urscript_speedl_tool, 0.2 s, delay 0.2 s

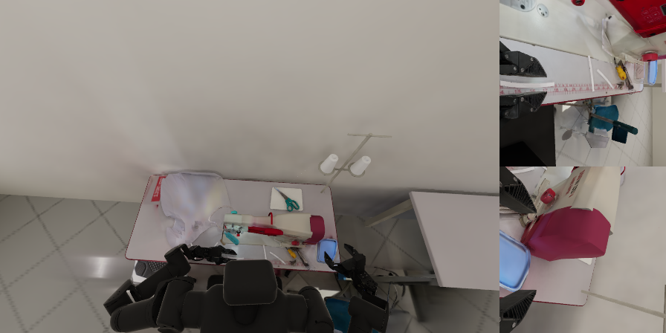R 445 1121 160, -27 59 76, 94 1 33, 108. L -65 1282 123, 78 62 -4, -6 0 -100, 25. Camera 1325, 2 88 48, 100 -2 0

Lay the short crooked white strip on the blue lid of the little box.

speedl(in_tool([0.000, 0.000, 0.000, 0.00, 0.00, 0.00]), a=5) # right
rq_move(0) # right
speedl(in_tool([0.010, 0.000, -0.129, 0.00, -0.03, -0.01]), a=5) # left
rq_move(160) # left
